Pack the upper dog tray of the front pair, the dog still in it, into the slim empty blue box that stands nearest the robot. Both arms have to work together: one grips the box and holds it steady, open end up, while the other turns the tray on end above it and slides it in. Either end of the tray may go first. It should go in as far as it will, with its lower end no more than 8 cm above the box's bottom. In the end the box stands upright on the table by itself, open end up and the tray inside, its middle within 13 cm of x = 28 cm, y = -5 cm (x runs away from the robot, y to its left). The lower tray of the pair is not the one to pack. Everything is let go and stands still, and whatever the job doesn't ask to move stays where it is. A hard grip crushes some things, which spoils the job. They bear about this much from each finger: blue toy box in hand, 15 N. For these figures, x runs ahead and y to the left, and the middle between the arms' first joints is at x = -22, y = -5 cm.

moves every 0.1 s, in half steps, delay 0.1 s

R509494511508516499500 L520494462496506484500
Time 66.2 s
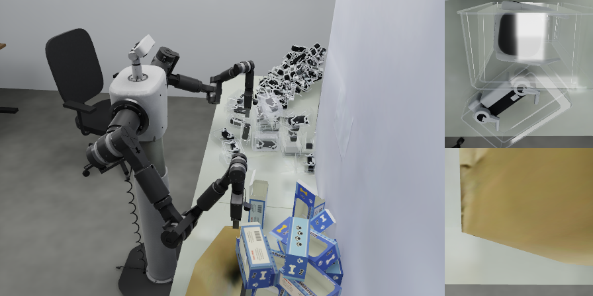C535 R521780529499600500491500400080e471776520 L542781745499600500490500401080e494759794

R516490521514532497500 L539488424493514469500
R521488532518540496495 L545486401490518459494
R526486536522544496495 L550484391489520453494
R526488538522546496495e514502543 L542488395491518453495
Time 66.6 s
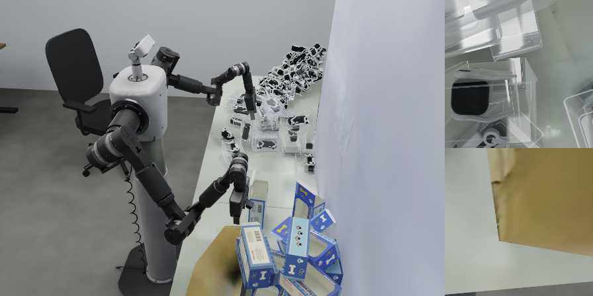C535 R525777535503599511464512408077e474776527 L553777726529595491479497402076e495761790

R526490538520546496500e510502541 L535492402491516451500
R525494534520546498495 L516498416491510451500
R526496536520548498500 L501502430491506449500e446570485
R526500536520546502500 L492510438491504451500e399630433
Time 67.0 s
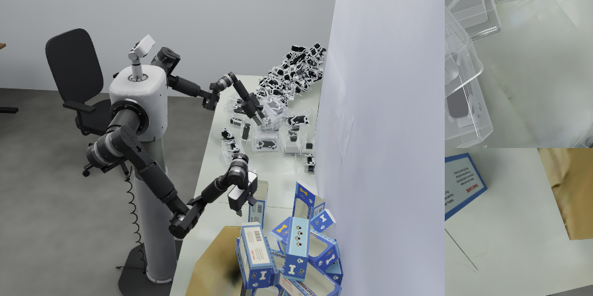C535 R531775542512597523433525430071e477776539 L560774708564575481471500404073e486773783

R524504536520546504500 L484518441491502453500
R521506534521546510500 L478528438487502453500
R519508532523542514500e506494544 L476534442488504455500
R521508528526540516500e506492538 L480530464490502455500e389536539
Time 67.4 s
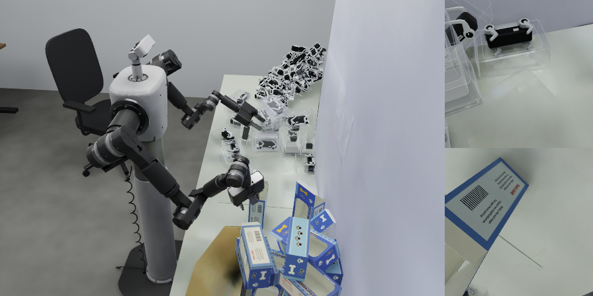C535 R536776549516593533412528462071e478775552 L559773695588541475470504405073e461795773

R518510524526540518500 L486532479494502454500e398522546
R518512524528540519500 L462528502503500451500
R516514525528536521500 L433524517507498451500
R516516523528534523500 L397530520514500456500
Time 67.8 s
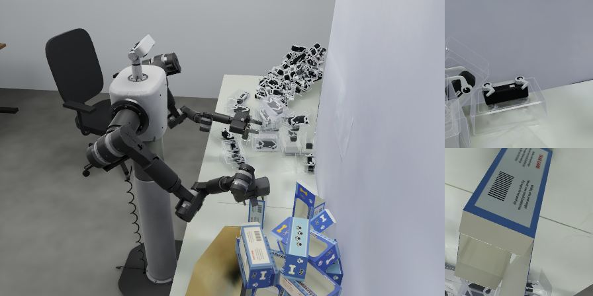C535 R540778555514587547402519495071e481772560 L552774693596502473473513405073e437800780

R514516519528534523500 L376530526520498458500
R512514515524528520500e503494512 L370532527527496463500
R509514511520524518500e500500502 L370530529533494467500
R502512500509512511500 L380532530540492476500
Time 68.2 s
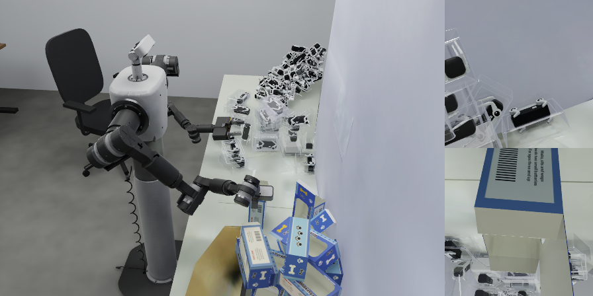C535 R543780558513580559402502519071e482770565 L525777698594476474484537409073e415797791

R500506496 L390536531548488481500
R500504496 L407540531549486485500
R500504496 L417544530551486487500
R500506496 L429546531551488491500e461466538
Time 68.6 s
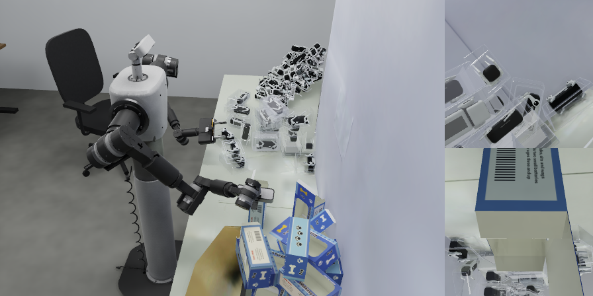C535 R543780558513579560402501520071e482770565 L505785705593474474500570429073e404790801

R500504498e492512483 L441550532552490495500e467466535
Re492512483 L457558530552492497500
R497504494 L469566531552494501500
L479570530553494507500
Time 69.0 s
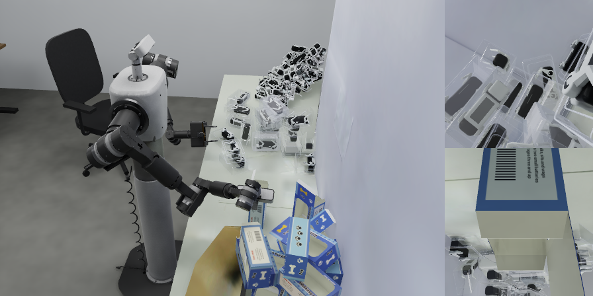C535 R543781558513579560402500520071e482771564 L496797711594482471506592462073e397784807

L485574528551494511500
L490564523541496512500e485484513
L494554521533496511500e491488509
Re495508486 L497526510517498506500
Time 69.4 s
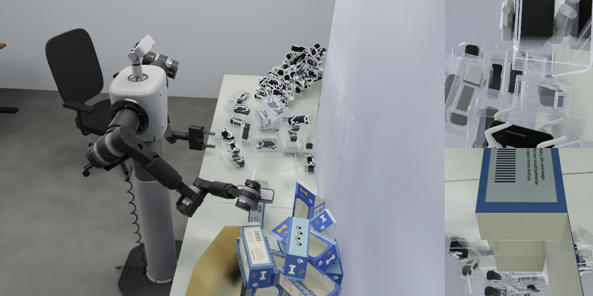C535 R543781558513579560402501520071e481771563 L494812716596500471498600495073e393781810

Re495508486 L498504502
hold
hold
hold
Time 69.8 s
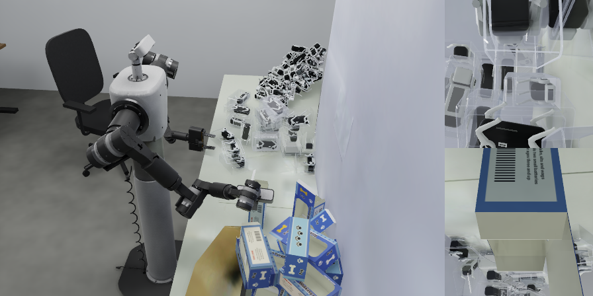C535 R543780558513579560402501520071e480772562 L494813716596502471497600497073e392780810

hold
R502520516500500500509
R505538530500500500509
R504552540
R503558548
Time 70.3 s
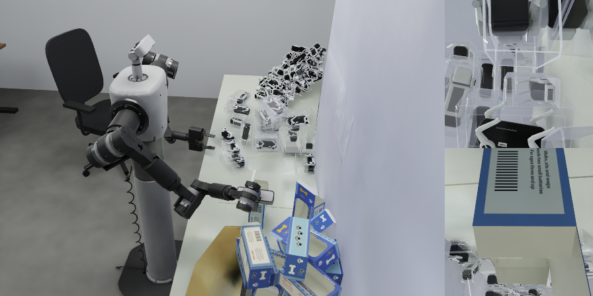C535 R544787562514579560402501521079e478775565 L494813716596502471497600497073e392780810

R502554544
R502546538e470528505
R503536530e473526495
R500532522
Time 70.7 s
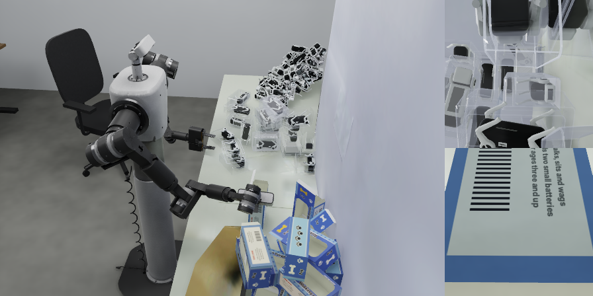C535 R545797571513579560402501520079e472779569 L494813716596502471497600497073e392780810

R500524518
R502518516
R501510508500500500495e491510491
R498502504500500500495e495508486
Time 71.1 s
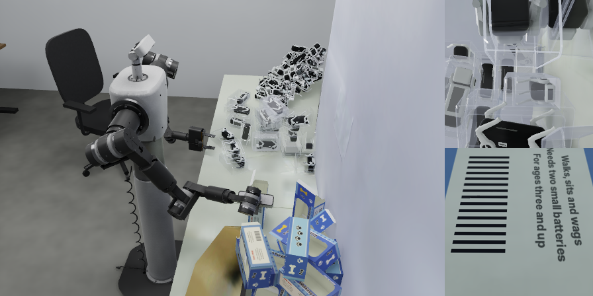C535 R545801574513579560402501520077e470781569 L494813716596502471497600497073e392780810

R500502498500500500495
R500500498500500500495
R500500500500500500495
R500500500500500500495
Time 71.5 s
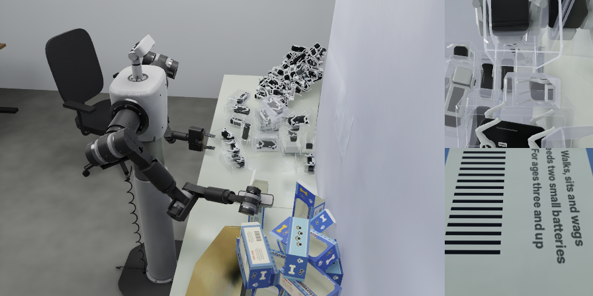C535 R545801574513579560402501520071e469782568 L494813716596502471497600497073e392780810

R500500500500500500495
hold
hold
R500500500500500500508
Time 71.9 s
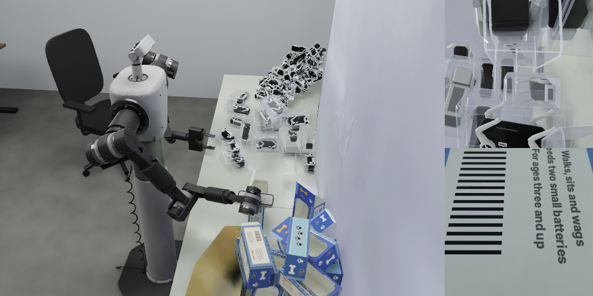C535 R545801574513579560402501520070e469782568 L494813716596502471497600497073e392780810

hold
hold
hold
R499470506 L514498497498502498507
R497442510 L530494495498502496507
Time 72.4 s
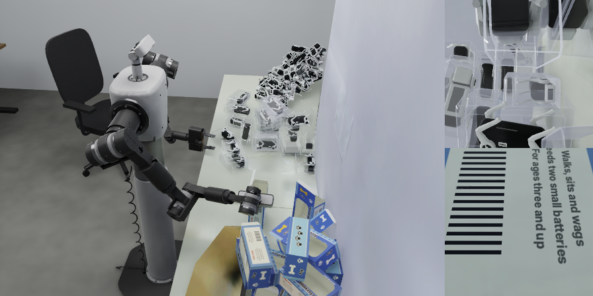C535 R545799574512579560402500521070e470781569 L494813716596502471497600496077e393781810

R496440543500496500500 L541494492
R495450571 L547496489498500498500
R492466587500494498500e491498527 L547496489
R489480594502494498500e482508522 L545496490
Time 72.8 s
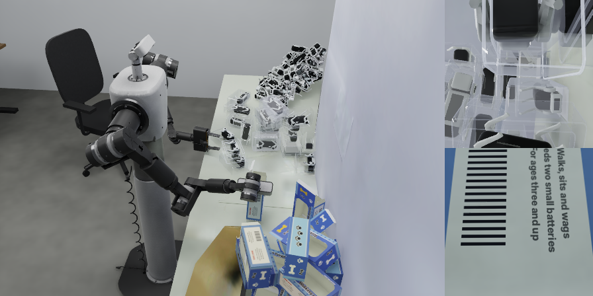C535 R544788587511579560402500518070e471779575 L503813714596500470498600495079e397784808

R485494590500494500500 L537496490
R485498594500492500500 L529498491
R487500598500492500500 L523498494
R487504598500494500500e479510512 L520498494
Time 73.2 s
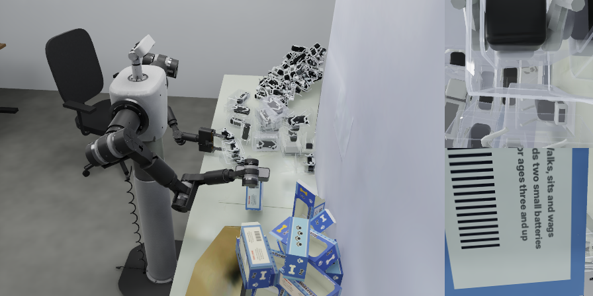C535 R541788605509579561401501514069e467779581 L510812712596500471498600495079e401786806

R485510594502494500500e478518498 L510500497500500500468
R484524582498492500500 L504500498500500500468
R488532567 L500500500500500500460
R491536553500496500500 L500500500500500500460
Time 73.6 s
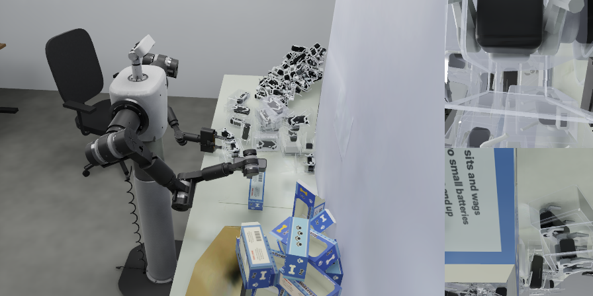C535 R539791623507579561401501511069e463782583 L511812712596500471498600495055e402787805

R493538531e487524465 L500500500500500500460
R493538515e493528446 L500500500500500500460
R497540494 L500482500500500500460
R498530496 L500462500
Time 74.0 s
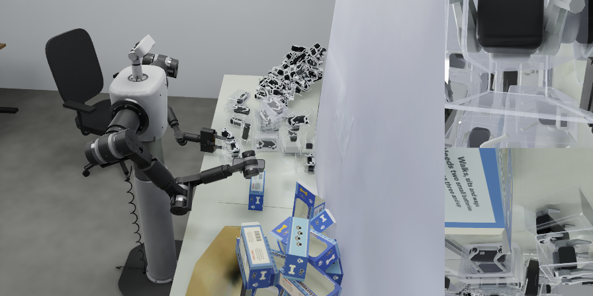C535 R539799628507579561401501510069e460785579 L512811712596500470498600495055e401787805

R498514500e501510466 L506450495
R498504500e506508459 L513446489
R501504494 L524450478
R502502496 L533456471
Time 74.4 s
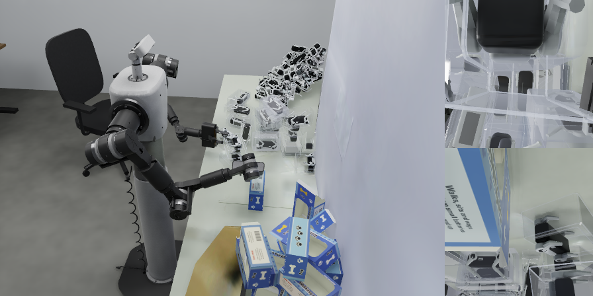C535 R538801628506579561400501510069e460787574 L514801709596501470498600496055e401788803

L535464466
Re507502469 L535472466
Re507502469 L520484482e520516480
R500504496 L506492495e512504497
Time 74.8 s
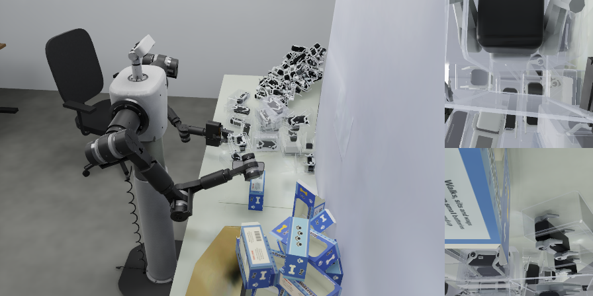C535 R538801628506579561400501510069e460787572 L521795704596500471498600495055e403793797

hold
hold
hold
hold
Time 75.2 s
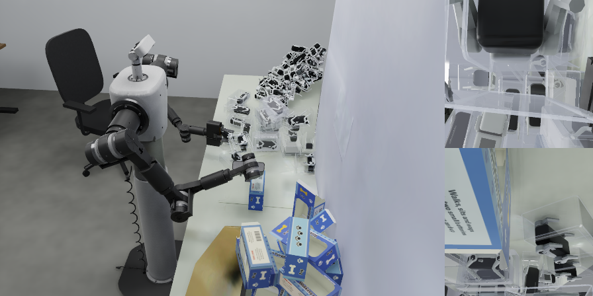C535 R538801628506579561400501509069e461787571 L521795703596500471498600495055e404793797

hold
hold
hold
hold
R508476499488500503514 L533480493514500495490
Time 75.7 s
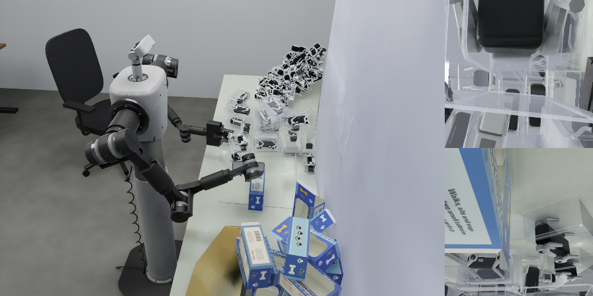C535 R538801628506579561400501510069e463785571 L521795703596500471498600495055e406794796

R514452499474500505505 L565460484527502489490
R524450504466500501504 L588442479533504485490
R527460509462500500500e570428499 L600436478538504482490
R525470514460498502500e568422501 L602430478540506480490
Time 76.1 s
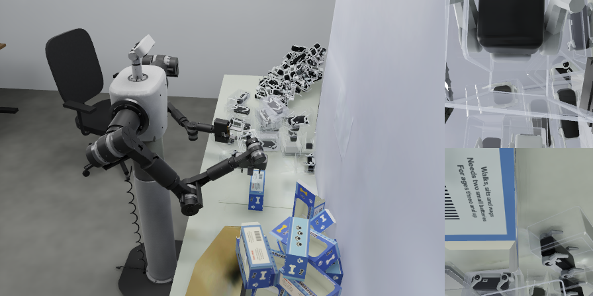C535 R541794628504591540401499511079e473775573 L537786699595499468508597522055e419796793

R527478511458498502500 L602424476540510480490
R526484518458500504500 L592422479542516478490e640466533
R523484526460498504500 L583424484544518476490e638442553
R521484528464498502500e540404540 L558432494544522476490
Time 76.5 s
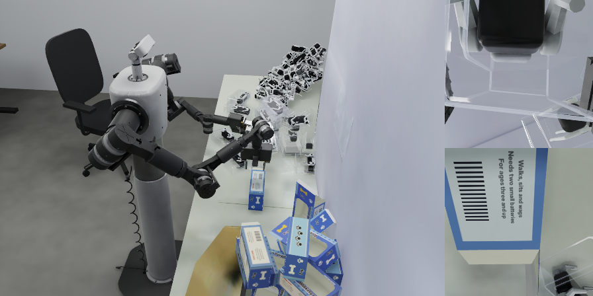C535 R547792630500600509401499511079e484758578 L556772694590497457526583549055e442791798

R519488528468498501500e534400543 L532436499542528476490
R518490520472498503500 L521448510542530478490
R512490519476500502500 L518456516540532478490
R506490516488500501500 L516462517540534480490
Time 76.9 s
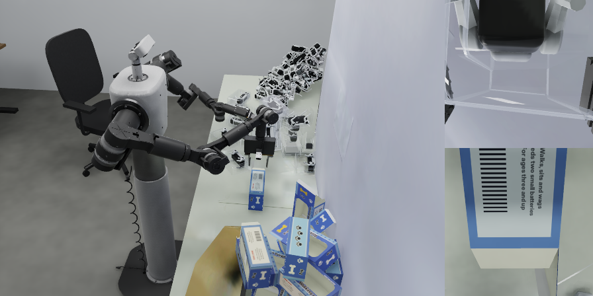C535 R550791634498599488401500512079e489742586 L560761693576500435552560561055e459773813

R499492510 L514464519540534480490
Re507492487 L514466519538534480490
Re508492483 L516466521536534482490
R503498494 L514464519536536482490
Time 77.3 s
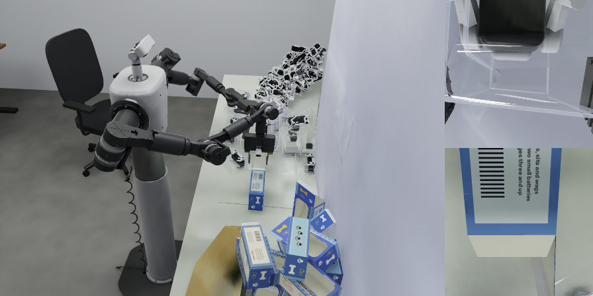C535 R550790636498599487401500511079e490736589 L561756696556513418575534556055e468753823

R502500496 L512462517534538483490
L511458513532540483490
L505460506531542485490
L496456502525544488490
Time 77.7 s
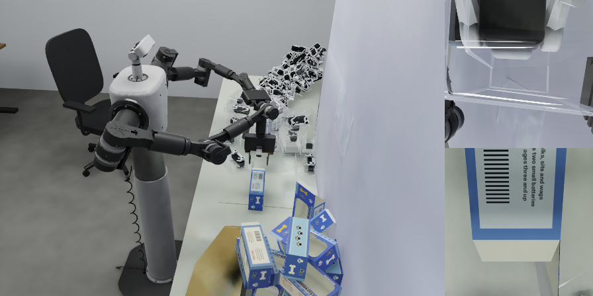C535 R550790636498599486401500511079e490735588 L561750698530530410593513535055e478739824

Re509490485 L484456500521546490490
Re509488485 L476464496517544492490
R504498496 L478468496514540495490
L480476496510534497490
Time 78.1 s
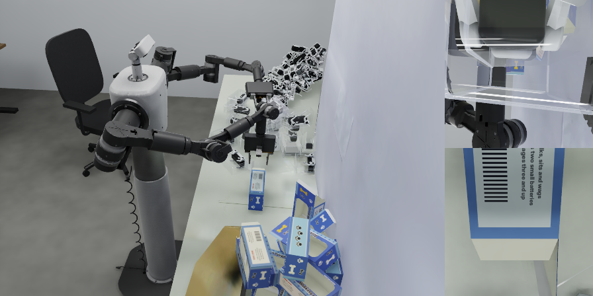C535 R550790635498599486401500511079e491734587 L555744699500542409600506503055e488732818

L482480496508528497490
L491488495504514498490
L502494496
hold
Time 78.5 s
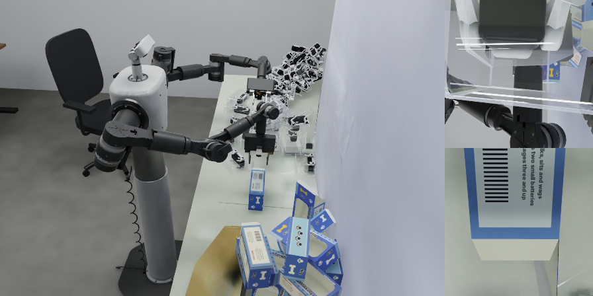C535 R550790636498599486401500511079e491734587 L553741698490545412599504491055e494729813

hold
hold
hold
R502514496
R501530494
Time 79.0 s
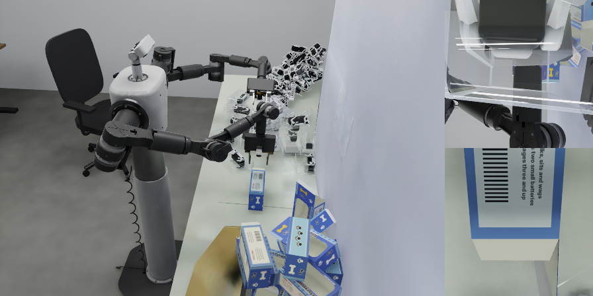C535 R551791636499599486401500511079e491735586 L553741698490545411599504491055e494729813

R499542492
R499548490500500498500
R497550488
R497552490
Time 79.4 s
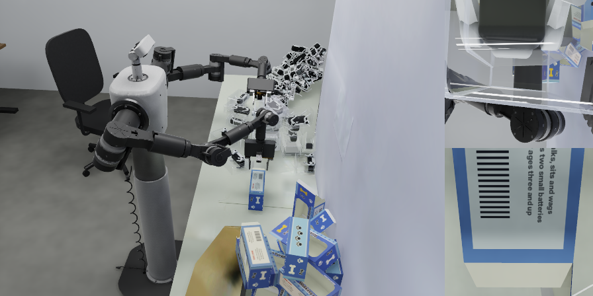C535 R550800634499599487401501511079e490739585 L553741698490545411599504491055e494729813

R497546492e499512490
R497540494e499508492
R501532492
R498526496
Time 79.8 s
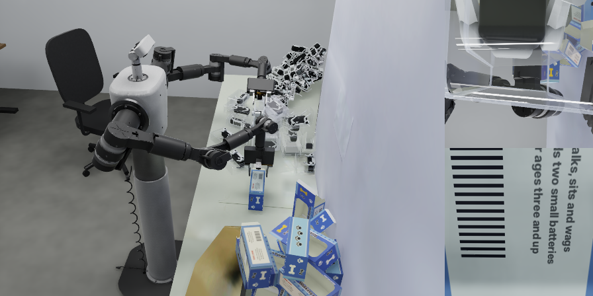C535 R551809633499599487401501511079e489743583 L553741698490545411599504491055e494729813

R498520496
R498516496
R500510498500500500495
R500504500500500500495
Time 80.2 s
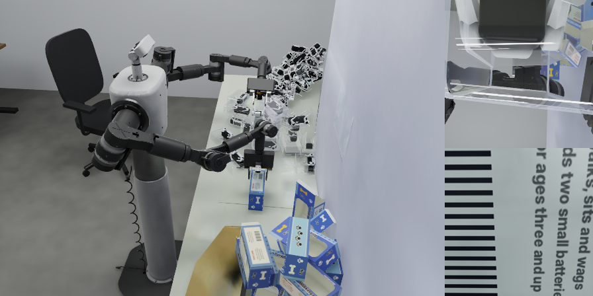C535 R550812632499599487401501512077e489745582 L553741698490545411599504491055e494729813

R500500500500500500493
R500500500500498500493
R498500500500498500493
R500500500500500500495
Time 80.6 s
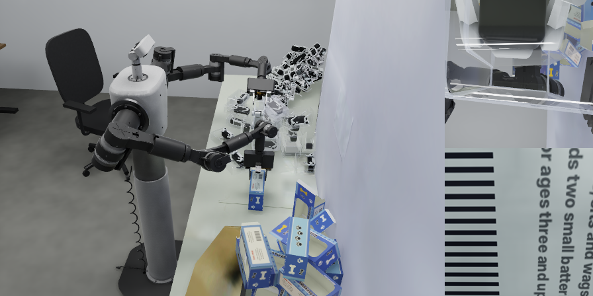C535 R550812632500599487401501511070e489744582 L553741698490545411599504491055e494729813

Re504490500
hold
hold
R500500500500500500507
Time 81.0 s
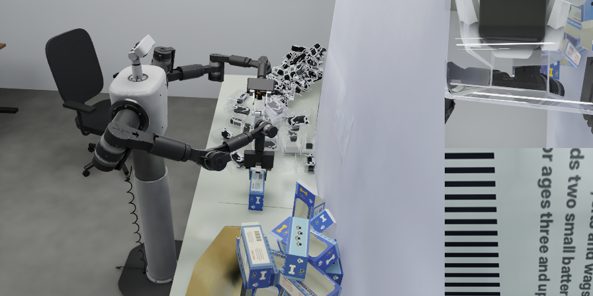C535 R550812632500599487401501511070e490744582 L553741698490545411599504491055e494729813

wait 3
R500482500
R500464500498500502500
R498450502514500499500
R495440507532500497500
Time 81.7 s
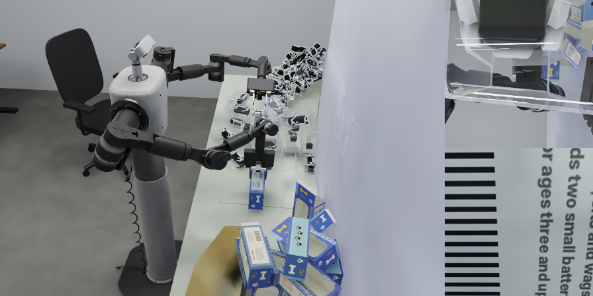C535 R549805633499600491401500510070e490745578 L553741698490545411599504491055e494729813

R496450498540500494500
R495462492542502494500
R491470495544502496500
R489474495546502496500
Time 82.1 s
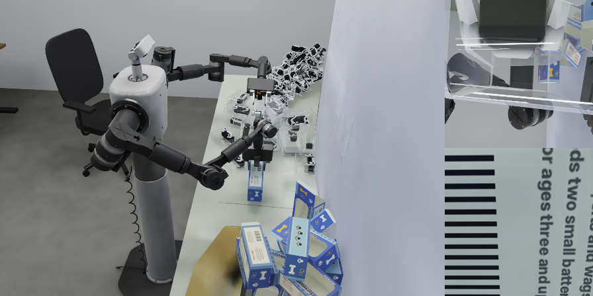C535 R548795634502597522401500510070e487757564 L553741698490545411599504491055e494729813

R486478497546500496500
R487482495544500496500
R486486497546500496500
R486490497546502498500
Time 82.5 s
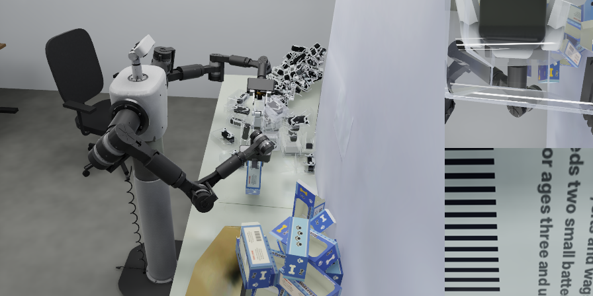C535 R545789635506583555400501509070e479772554 L553741698490545411599504491055e494729813

R484500498546502498500
R486506497544500496500
R484514498544500498500
R484514500546500498500
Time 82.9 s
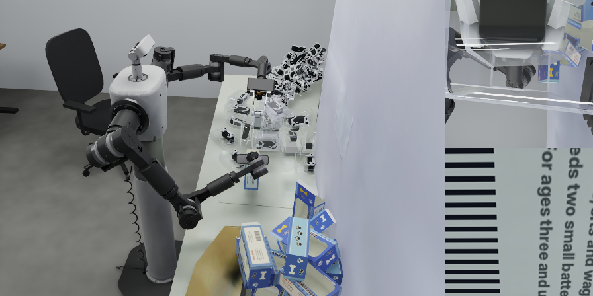C535 R542788636508559581400501509070e466785551 L553741698490545411599504491055e494729813

R482520502546500500500
R484522500544500500500
R486528501540502498500
R488534501536502498500e449528537
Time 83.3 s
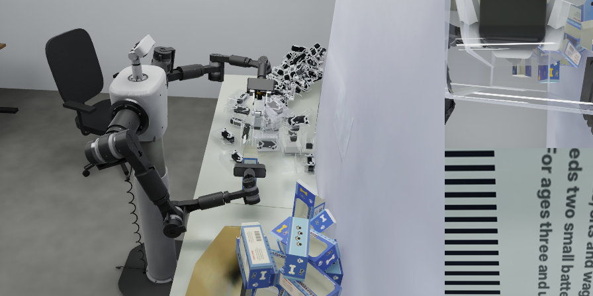C535 R540792635509529595400502509070e453794553 L553741698490545411599504491055e494729813

R490538503526500501500
R496538504518500502500
R498532502510500501500
R498524500
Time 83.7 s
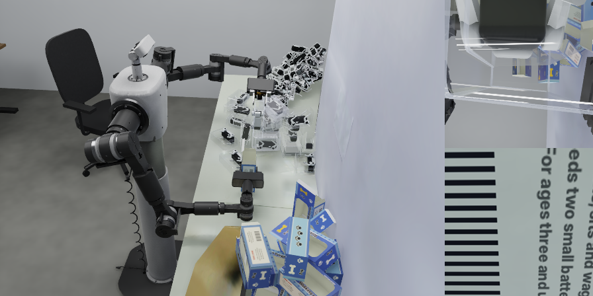C535 R539799636509515599400500509070e448798557 L553741698490545411599504491055e494729813

R498514500
R500504502
hold
hold
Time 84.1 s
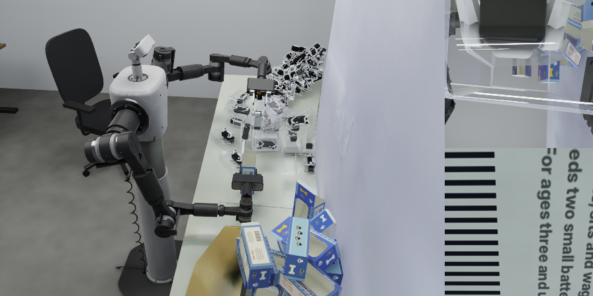C535 R538801636509514599400500509070e447798558 L553741698490545411599504491054e495729812

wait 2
L492498463
L487496425
L480494399502502502490
L479492388
L469490384501502508490
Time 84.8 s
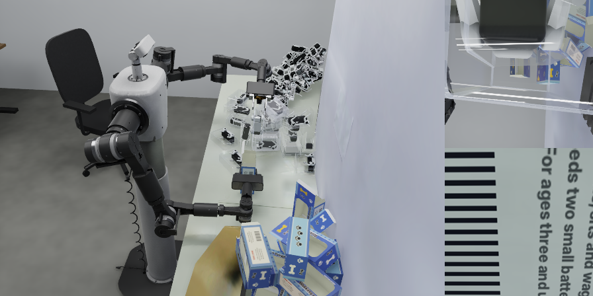C535 R538801636509514599400500509070e447798558 L551740679490546412600505492054e501728805

L459490389501502512490
L454490398502502520490
L447490405503502528490
L502498421503502530490e541478424
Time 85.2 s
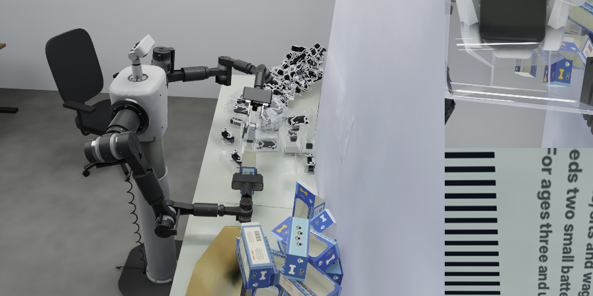C535 R538801636509514599400500509070e447798558 L542738658483545412597521492054e509725791

L558504438503502530490e543480401
L552526459504500518490
L522544474
L507526489
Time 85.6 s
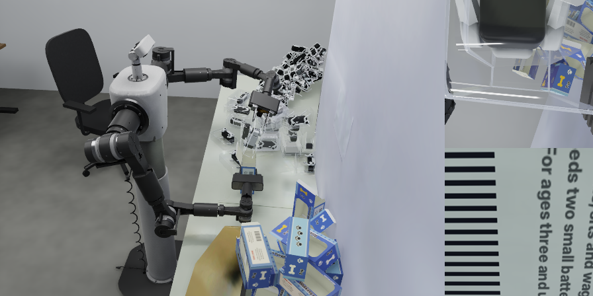C535 R538801636509514599400500509070e447798558 L550742648476544413594534491054e515724779

L500510498
hold
hold
hold
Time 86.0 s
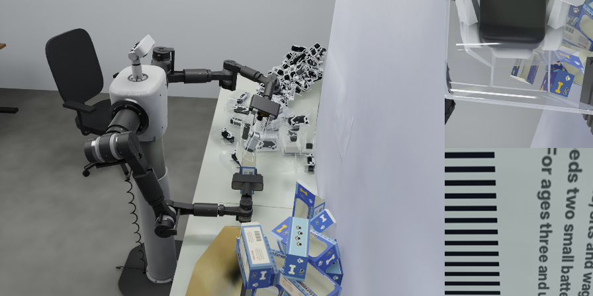C535 R538801636509514599400500509070e447798558 L550744648476544414593535492054e514726778

L506502501494500505490
L510504503491500507490
L508522501
L506536499
L504538500
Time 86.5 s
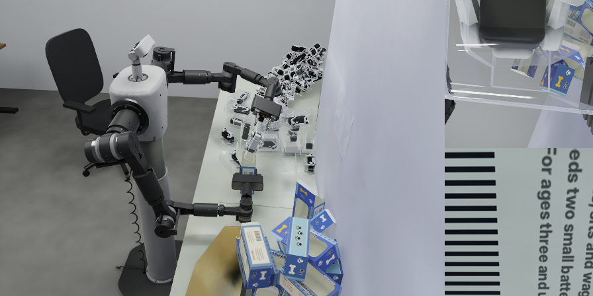C535 R538801636509514599400500509070e447798558 L553747649475540412593537490054e514730777

L502540500
L502536500
L502532500
L502526498
